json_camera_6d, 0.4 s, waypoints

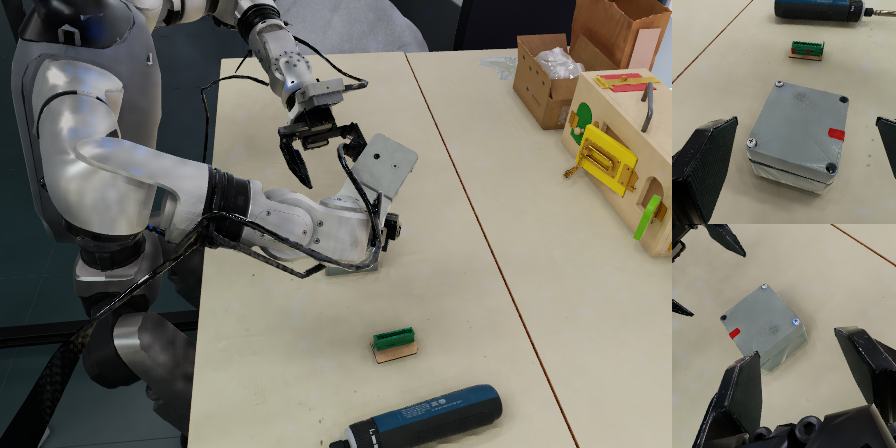R 36 -3 692, 22 -7 97, 96 19 -20, 49. L 1 -66 805, 37 84 -39, -91 25 -33, 78. Camera 580, 1 -76 -65
{"right": {"position": [0.036, -0.003, 0.692], "rotation": [0.176, -0.979, -0.105, 0.959, 0.195, -0.205], "gripper": 0.049}, "left": {"position": [0.001, -0.066, 0.805], "rotation": [0.183, -0.478, -0.859, -0.909, 0.250, -0.332], "gripper": 0.078}}

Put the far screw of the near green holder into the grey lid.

{"done": true}
